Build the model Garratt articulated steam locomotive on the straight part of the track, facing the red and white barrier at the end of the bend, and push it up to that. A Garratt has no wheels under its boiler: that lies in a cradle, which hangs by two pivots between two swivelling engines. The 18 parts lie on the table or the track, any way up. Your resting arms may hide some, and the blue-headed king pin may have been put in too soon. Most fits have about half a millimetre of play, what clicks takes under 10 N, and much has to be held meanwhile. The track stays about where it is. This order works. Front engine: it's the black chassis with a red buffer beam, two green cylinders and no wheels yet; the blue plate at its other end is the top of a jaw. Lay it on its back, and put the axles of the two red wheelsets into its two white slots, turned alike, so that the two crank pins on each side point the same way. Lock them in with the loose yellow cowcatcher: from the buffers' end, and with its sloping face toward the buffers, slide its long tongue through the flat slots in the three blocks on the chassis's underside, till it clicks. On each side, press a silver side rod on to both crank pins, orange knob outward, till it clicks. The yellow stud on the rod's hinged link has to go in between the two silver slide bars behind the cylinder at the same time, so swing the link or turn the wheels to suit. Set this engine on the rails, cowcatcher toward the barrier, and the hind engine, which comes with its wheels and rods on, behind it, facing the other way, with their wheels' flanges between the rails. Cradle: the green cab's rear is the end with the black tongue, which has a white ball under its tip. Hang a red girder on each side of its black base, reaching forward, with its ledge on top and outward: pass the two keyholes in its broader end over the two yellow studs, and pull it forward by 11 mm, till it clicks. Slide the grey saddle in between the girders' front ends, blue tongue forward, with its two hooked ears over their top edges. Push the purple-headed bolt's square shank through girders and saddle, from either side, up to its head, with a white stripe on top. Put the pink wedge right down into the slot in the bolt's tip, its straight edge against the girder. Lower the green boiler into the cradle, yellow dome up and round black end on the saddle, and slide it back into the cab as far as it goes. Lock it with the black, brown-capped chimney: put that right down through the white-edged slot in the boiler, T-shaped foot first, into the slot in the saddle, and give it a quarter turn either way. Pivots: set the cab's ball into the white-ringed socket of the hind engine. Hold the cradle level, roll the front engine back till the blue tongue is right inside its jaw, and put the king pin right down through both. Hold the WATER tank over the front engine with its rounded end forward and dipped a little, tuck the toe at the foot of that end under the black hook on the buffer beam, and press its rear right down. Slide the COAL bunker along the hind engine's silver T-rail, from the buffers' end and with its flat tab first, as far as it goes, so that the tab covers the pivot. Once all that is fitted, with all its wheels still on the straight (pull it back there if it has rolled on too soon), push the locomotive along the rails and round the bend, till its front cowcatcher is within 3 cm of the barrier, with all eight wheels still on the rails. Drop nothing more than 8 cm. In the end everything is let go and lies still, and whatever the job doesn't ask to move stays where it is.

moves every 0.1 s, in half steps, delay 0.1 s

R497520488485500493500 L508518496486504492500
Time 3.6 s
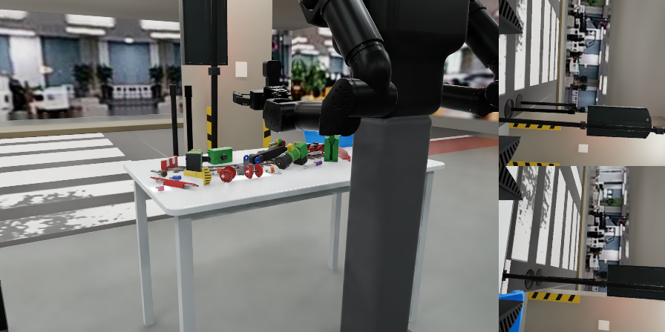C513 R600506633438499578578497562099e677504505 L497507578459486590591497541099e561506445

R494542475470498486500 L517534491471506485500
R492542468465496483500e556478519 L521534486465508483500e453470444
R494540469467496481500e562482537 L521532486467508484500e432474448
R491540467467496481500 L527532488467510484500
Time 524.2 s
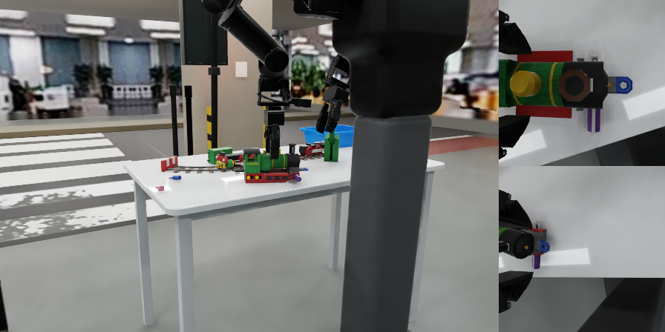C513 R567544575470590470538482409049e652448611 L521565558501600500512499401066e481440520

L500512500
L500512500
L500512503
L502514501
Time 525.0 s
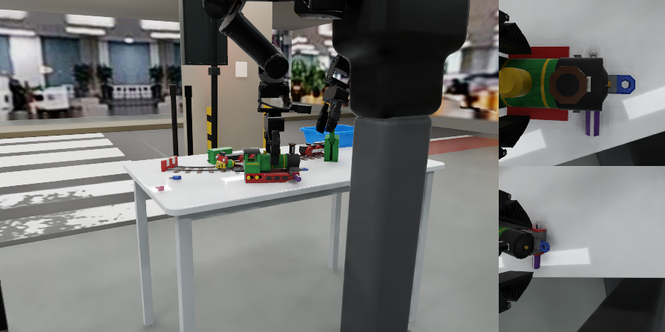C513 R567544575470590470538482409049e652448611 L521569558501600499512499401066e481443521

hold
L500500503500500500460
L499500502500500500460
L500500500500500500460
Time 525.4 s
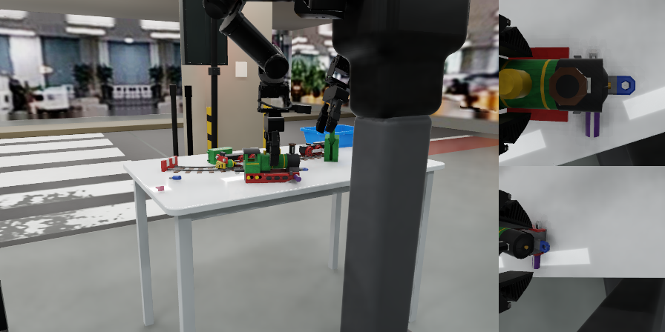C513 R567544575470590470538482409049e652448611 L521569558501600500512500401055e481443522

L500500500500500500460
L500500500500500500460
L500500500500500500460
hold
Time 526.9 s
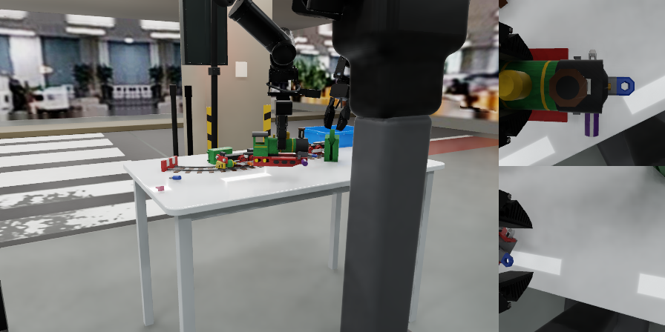C513 R579542587477597488560504420049e658439611 L532555568501600498493498400050e488433529

R523498516511490499500 L528480545504514501490
R523500516510490498500 L528498545504514501490
R527498524514486496500 L537514550502520501490
R533498526515484497500e509468495 L548520559502524501490
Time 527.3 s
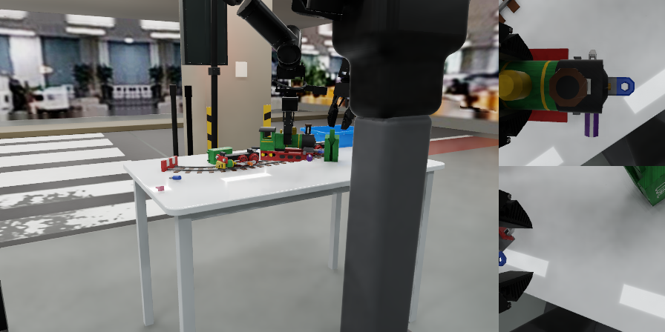C513 R583542591479598494566510425049e660436610 L538555575500600499482499402050e493432535

R522498515510490498500 L528512535502514501490
R523498516508492496500 L527514537503512500490e515528517
R525498523512486494500 L535524546501518498490e524542522
R531498525515484494500 L550530556501522498490
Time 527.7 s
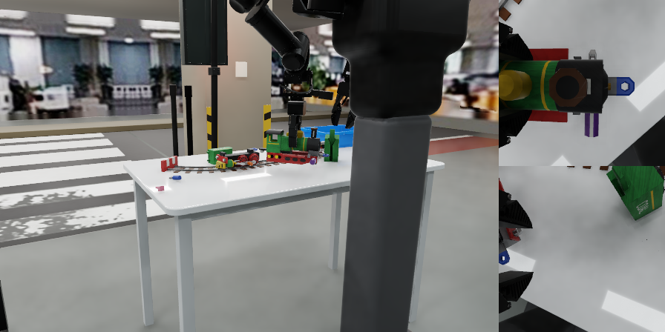C513 R587541595481598501573514433049e661432610 L544559583499600499469499405050e499436542

R522498515508490496500 L531518538501514498490
R527498517509488495500 L511502519
R535496533519480492500 L497496507e486518492
R541496532517480491500 L498496506e485522490
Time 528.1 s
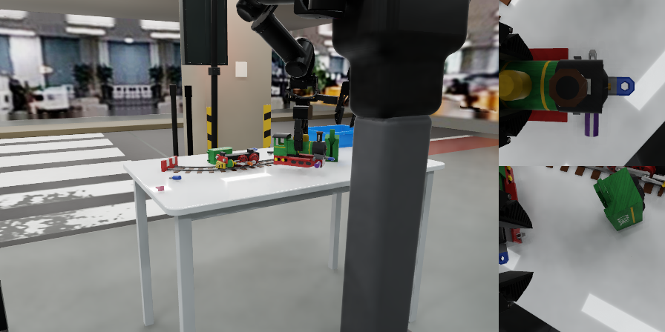C513 R592541601484598509580518443049e663427609 L549562588500600500461499408050e504441546

R535498523515482491500 L505498504
R529498521512486494500 L507496503
R518500509507492495500 L501494506
R517500508505494497500 L499496504
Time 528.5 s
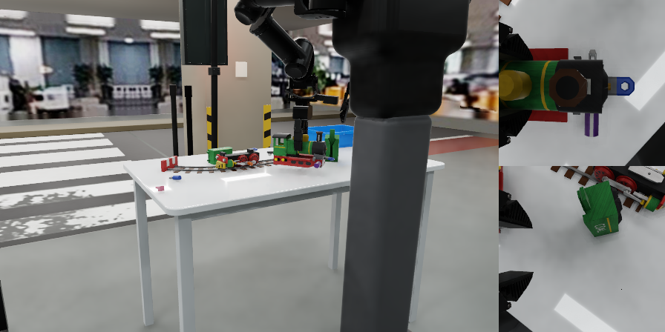C513 R598540606487598517587520454049e663422607 L550562589500600500462500408050e502443544

R512498510505492497500 L498498503e488522490
R515500510505494497500 Le486526489
R512500510505494497500 L504502495
R514500508505494497500e491482495 L504500498
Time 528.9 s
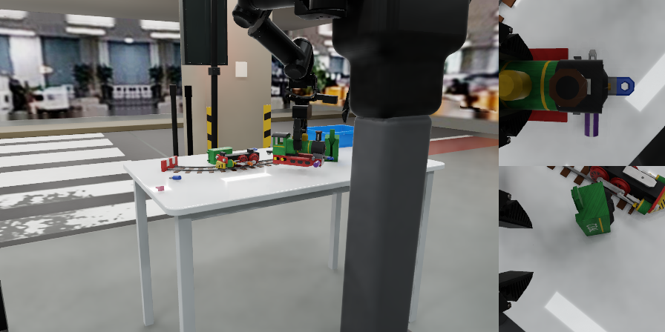C513 R601540608488597520589519459049e663420607 L549562589500600500462500408050e501445543

R511498509507494498500
R511498509504494498500
R506500505 Le492518494
R504500501 Le492516494
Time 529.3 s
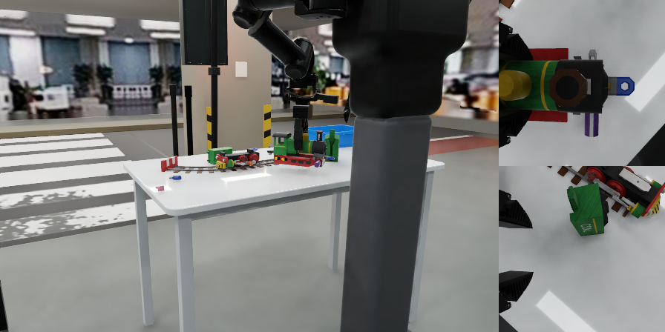C513 R603540610489597523591519464049e662417606 L549562589500600500461500408050e501446543

hold
hold
hold
hold
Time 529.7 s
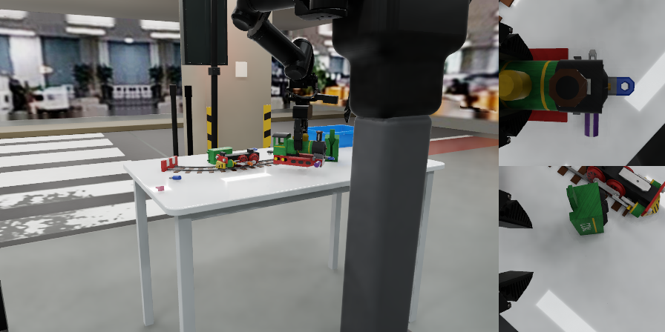C513 R603540610489597523591519464049e662417606 L550562589500600500462500408050e500447542

hold
hold
hold
hold
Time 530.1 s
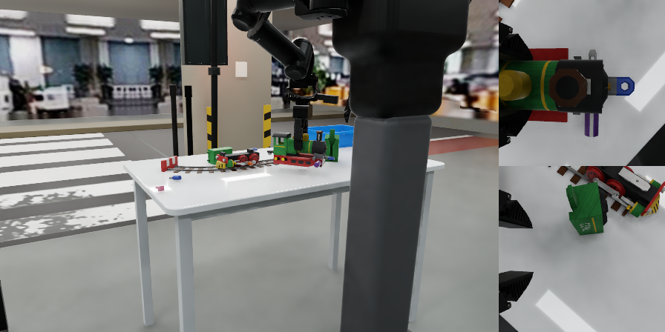C513 R603540610489597523591519464049e662417606 L550562589500600500462500408050e500448542

hold
L500512500
L500522500
L501524498
L501520498
L500514500499500502490
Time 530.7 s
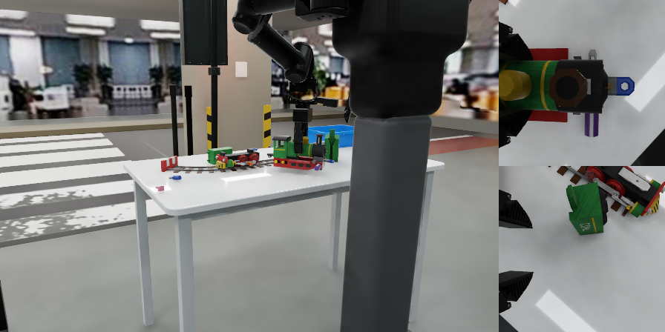C513 R603540610489597523591519464049e662417606 L550566589500600500462500408050e500450542

L498514499e498524496
L498516499e498528493
L501512498
L502508501
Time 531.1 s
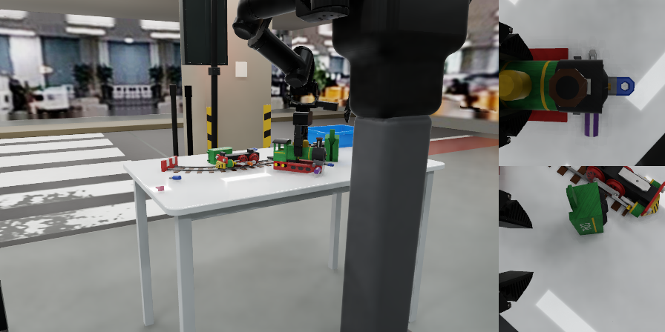C513 R603540610489597523591519464049e662417606 L550568588500600499462499408050e501454542

L500508503
L502506501
hold
hold
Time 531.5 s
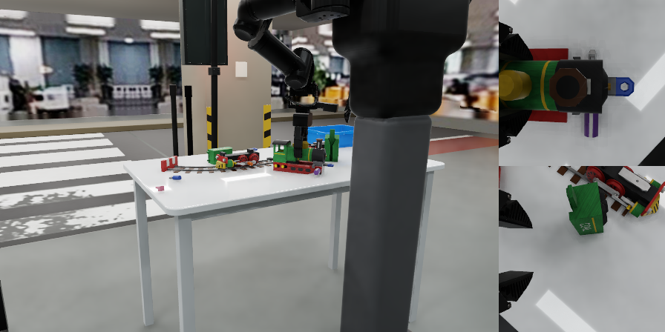C513 R603540610489597523591519464049e662417606 L550569589500600499462499407050e501454542

hold
L500502500500500500514
L500502497500500500514
L500500497500500500513
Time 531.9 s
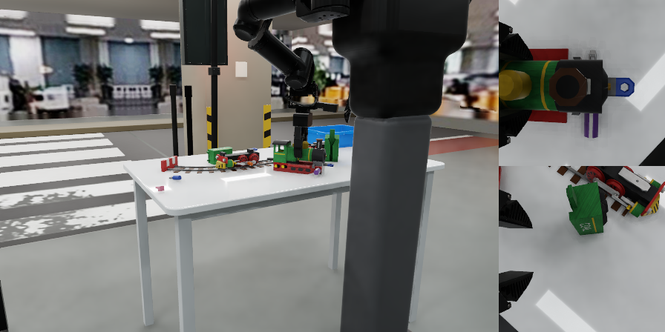C513 R603540610489597523591519464049e662417606 L550569589500600500462500408053e501454542

L500500497500500500507
hold
hold
hold
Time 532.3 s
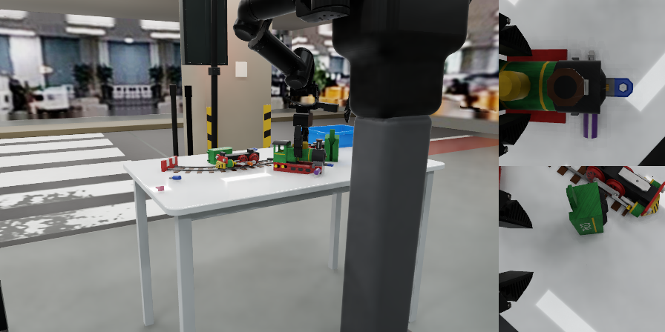C513 R603540610489597523591519464049e662417606 L550569589500600500462500408063e501454542

hold
L497466500
L499434502
L502422507
L505430504
L502460501
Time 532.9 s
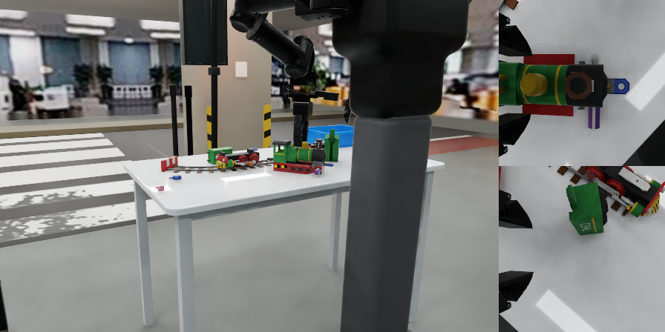C513 R603540610489597523591519464049e662417606 L550556589500600500462499408063e498447541

L502486501
hold
hold
hold
R481500523498516503513 L480494489505484497500
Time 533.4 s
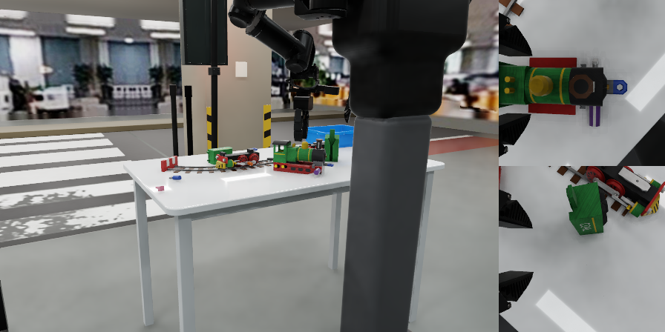C513 R603540610489597523591519464049e662417606 L550554589500600500462500408063e496445539

R464500545494532508513 L461488482511470493500
R451498555493538512515 L453484478513464493500
R453500552491538511509 L460484476513466493500
R453500542493536509505 L462486474513466493500
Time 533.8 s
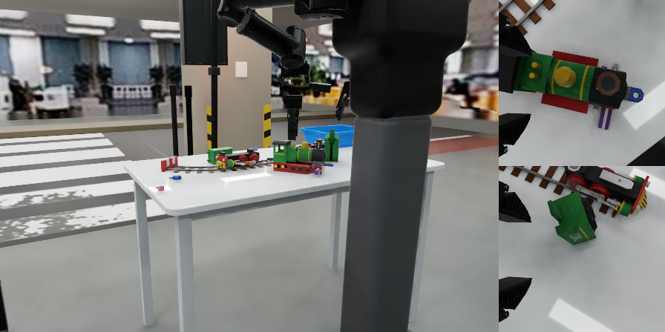C513 R596540619489597520578521441065e661423608 L540551586502599510486510402063e487446529

R453500534493536509500 L459486475515466491500
R448500514491538511500 L460486476513466490500
R446498503491540511500 L460486476513466490500
R443498491493538509500e457532509 L461486479513468490500
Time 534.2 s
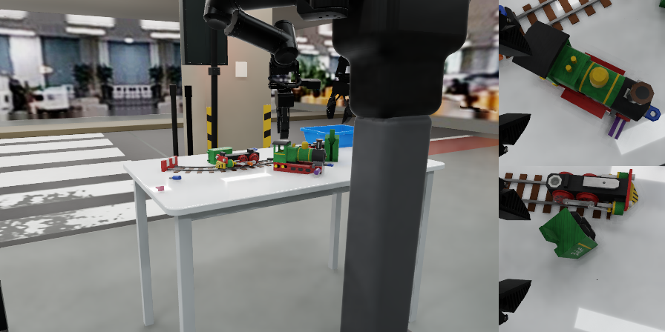C513 R588540622489598518560521423066e657429610 L531549582504598520509520402063e479449517

R444498486493538509500e455530508 L459488478512468489500
R446500485493536509500 L461486479513468487500
R448500484491538508500 L461486479512468484500
R447500483490540510500 L459486480512468484500
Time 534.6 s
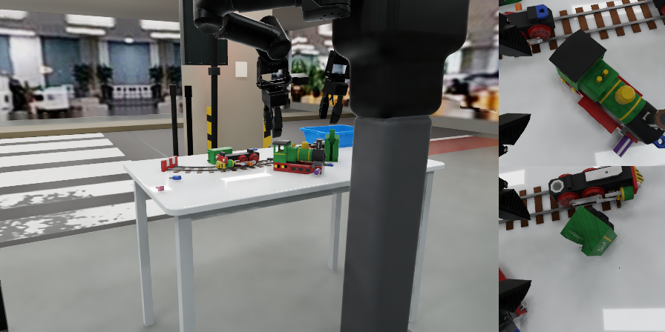C513 R578540619488598515535519408066e648436611 L522546578506595530534527410063e474453500

R446500485490540510500 L458486482512470484500
R446506477489540507500e456520498 L461486482512470484500
R445510469489542507500e454516497 L458488482512468484500
R452518464492538507500 L458486482514470486500
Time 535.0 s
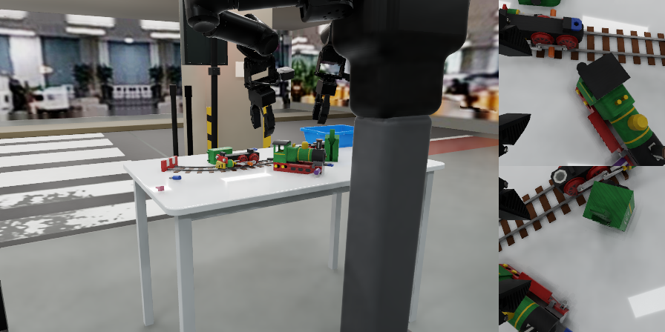C513 R567540613486598511506512401066e640442611 L513543574508591541557529423063e472454483

R462526454492534504500 L457486481513470487500
R460536432489534504500 L476494488506482492500
R456544421489536504500 L494498498
R458550412489536504500
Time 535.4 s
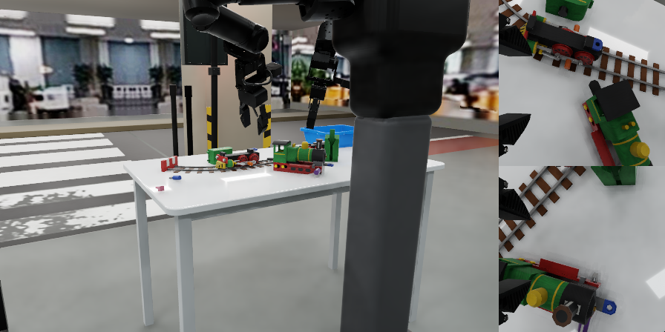C513 R558545602485598509479506402066e634448610 L506541571507588548571529436063e472452472

R456550411489536504500
R477532443493518502500e482528491
R495512478e490504497
hold
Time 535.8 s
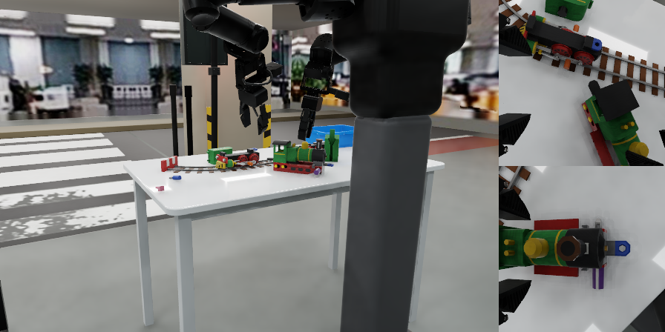C513 R552553588484598506462500408066e629457608 L506541571507587548571529436063e472452472

hold
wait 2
R496526502
R492546504
R499542502
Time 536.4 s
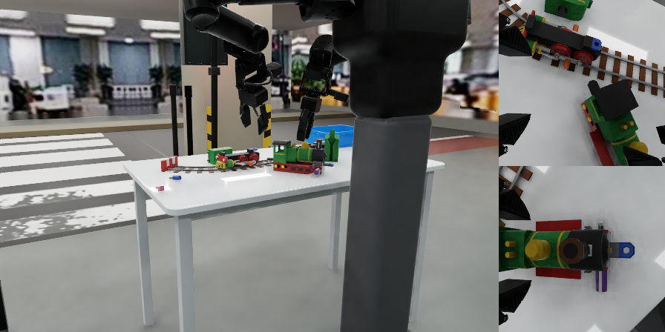C513 R550555589483598507462500407066e629457608 L506541571507587548571529436063e472452472

R499534502
R496532502
R500526500
R499520502
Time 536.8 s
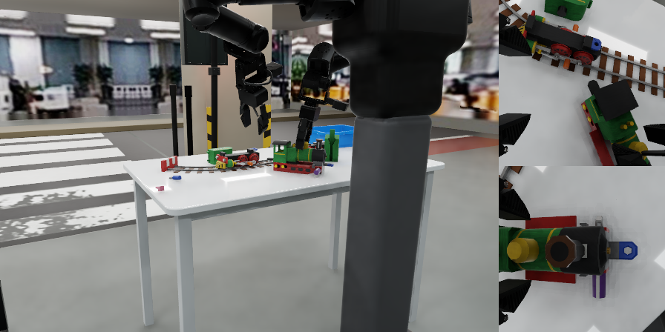C513 R550562589484598507462500408066e627461606 L506541571507587548571529436063e472452472

R498520503
R497520500
R500514500
R500512500
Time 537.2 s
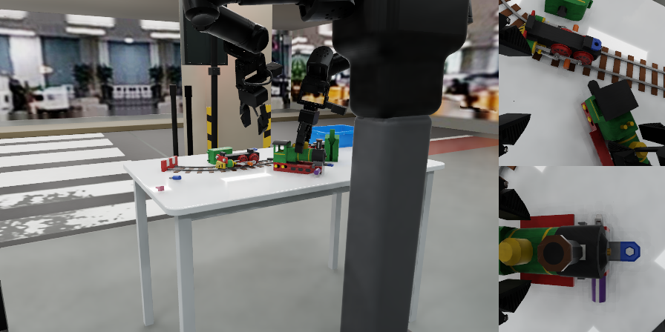C513 R549565590484598507462500408066e625462605 L506541571507587548571529436063e472452472

R499514502
R500516500
R500514500
R500508500
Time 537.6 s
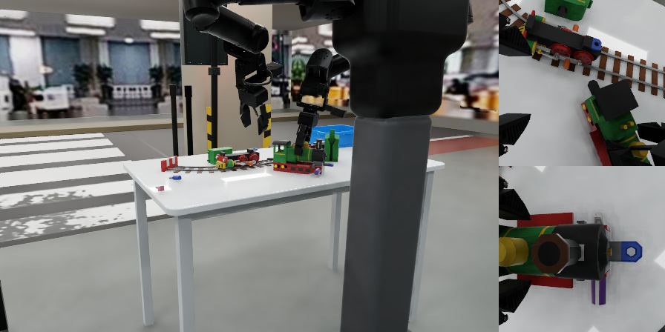C513 R549568590484598507462500408066e625463605 L506541571507587548571529436063e472452472

hold
hold
hold
R501502498500500500460
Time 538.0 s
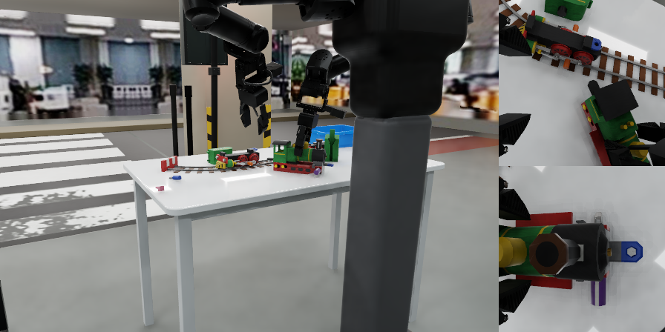C513 R549568590484598507462500408066e625464605 L506541571507587548571529436063e472452472

R501502498500500500460
R501502498500500500460
R500500500500500500460
R502500501500500500460
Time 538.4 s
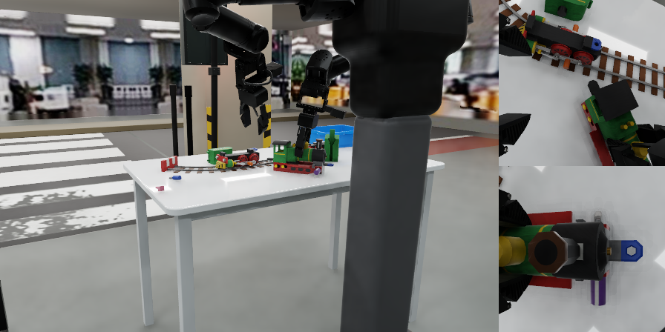C513 R549568590484598507462500408050e625464605 L506541571507587548571529436063e472452472

R502500501500500500460
hold
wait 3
R504470501
R506440502
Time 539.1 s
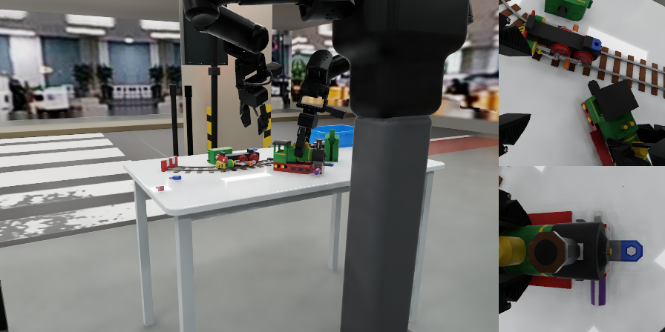C513 R550567590485599506462500408050e627462606 L506541571507587548571529436063e472452472

R525422517
R541416532
R569422542
R574420542
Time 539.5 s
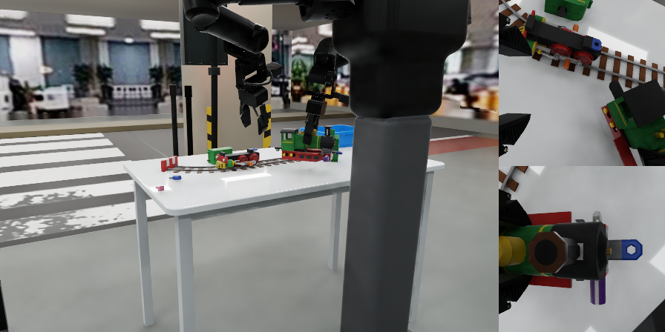C513 R559555594485599506461500408050e636456609 L506541571507587548571529436063e472452472

R579420545
R578420547e589436504
R577420544e588436496
R579420545
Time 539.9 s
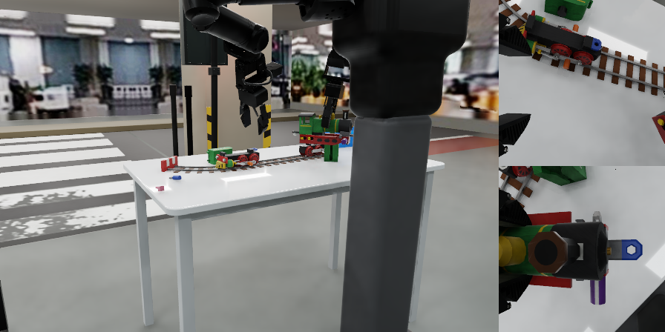C513 R577541602485599506462499408050e655446611 L506541571507587548571529436063e472452472

R582422545
R579420545
R578420547
R577422548
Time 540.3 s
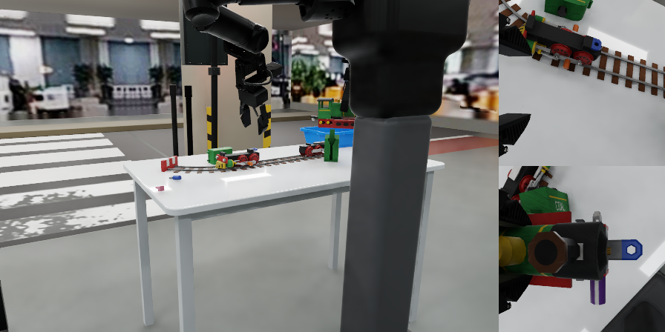C513 R596527611485599505462499408050e673437607 L506541571507587548571529436063e472452472

R581432552
R584442555
R591464560e562488460
R593480559e559496458
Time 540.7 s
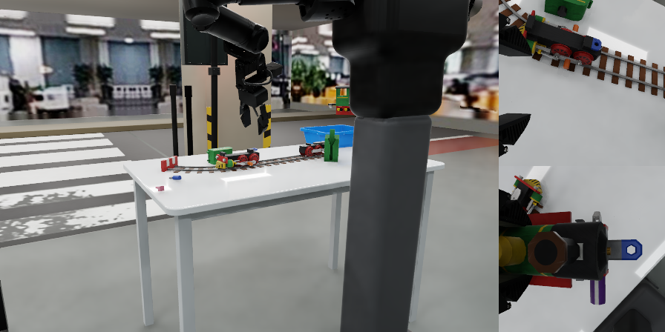C513 R615516621485599505462499407050e688435599 L506541571507587548571529436063e472452472

R600488557
R598490553
R596490556
R595492551
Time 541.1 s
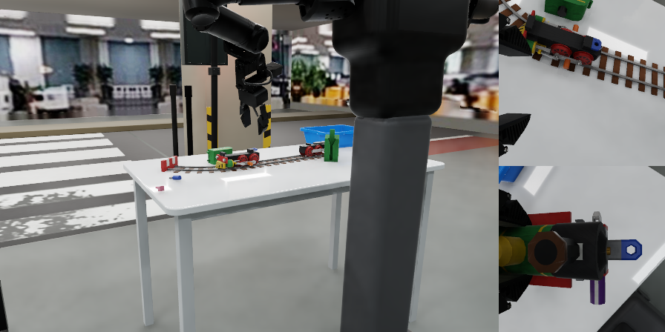C513 R637515633485599506462500408050e700436590 L506541571507587548571529436063e472452472

R573510540
R552530528
R509564507
R483590496
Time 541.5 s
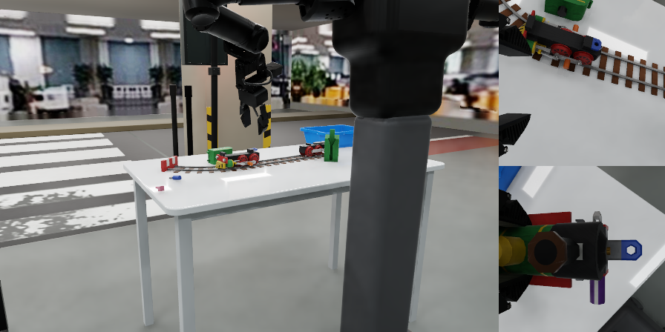C513 R651520641484598507462500408050e706440583 L506541571507587548571529436063e472452472

R463600486
R466600491
R465600490
R466602488
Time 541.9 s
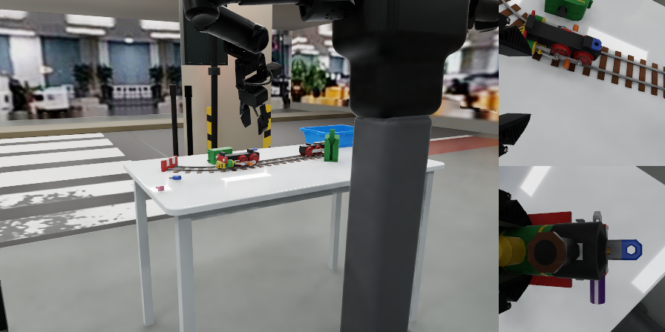C513 R644540638484598507462500408050e702442588 L506541571507587548571529436063e472452472

R466602488e456508542
R466602488e449512544
R484556497
R496514505
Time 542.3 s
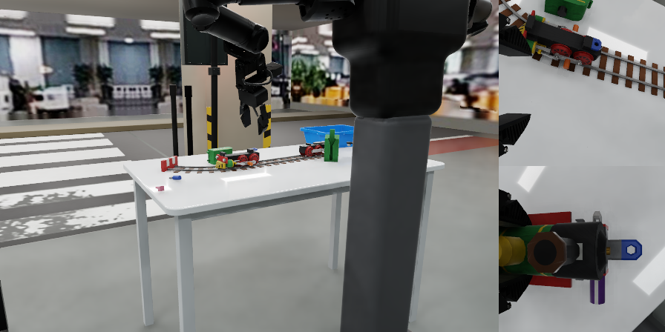C513 R638561635484599506462499407050e695445595 L506541571507587548571529436063e472452472

R497496507
R494496508
R495496506
R496496505
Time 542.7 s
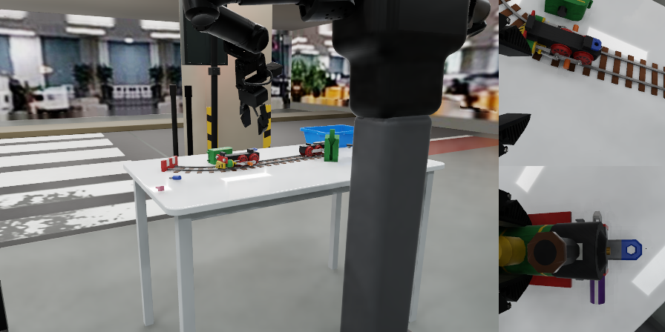C513 R638562635484599506462499408050e694445595 L506541571507587548571529436063e472452472

R496498502
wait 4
R499510502
R499520502
R502524497
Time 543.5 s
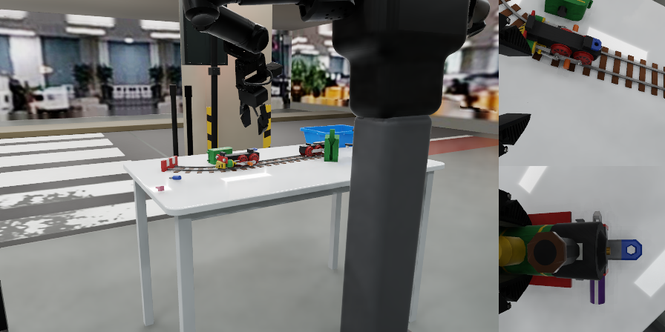C513 R636562636483598507462500408050e693446596 L506541571507587548571529436063e472452472

R507524495500498497490
R505518497
R505516497
R505518497
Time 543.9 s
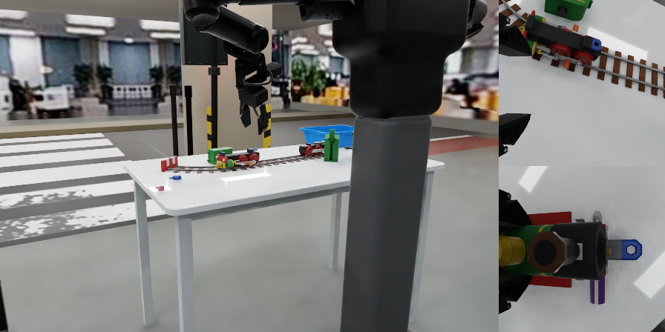C513 R636565636483598507463500407050e692447597 L506541571507587548571529436063e472452472

R505514497
R507512498
R506512499
R505510497
